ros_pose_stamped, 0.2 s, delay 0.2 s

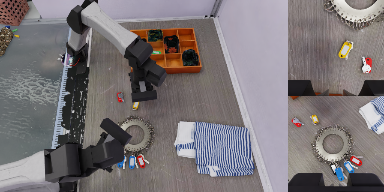R 191 -231 139, 37 42 -83, 75 -67 -1, 10. L 299 80 90, -2 -4 -100, -100 -9 2, 27. Camera 291 -361 832, 3 45 -89, 100 -7 0
right_pose: {position: {x: 0.1910, y: -0.2306, z: 0.1388}, orientation: {x: -0.873, y: -0.389, z: -0.266, w: 0.122}}
right_gripper: {position: 0.0102}
left_pose: {position: {x: 0.2992, y: 0.0800, z: 0.0897}, orientation: {x: 0.738, y: -0.675, z: 0.006, w: 0.020}}
left_gripper: {position: 0.0273}

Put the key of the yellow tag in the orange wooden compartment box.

right_pose: {position: {x: 0.1909, y: -0.2306, z: 0.1390}, orientation: {x: -0.873, y: -0.389, z: -0.266, w: 0.122}}
right_gripper: {position: 0.0116}
left_pose: {position: {x: 0.2868, y: 0.0323, z: 0.0783}, orientation: {x: 0.614, y: -0.790, z: -0.003, w: 0.006}}
left_gripper: {position: 0.0280}
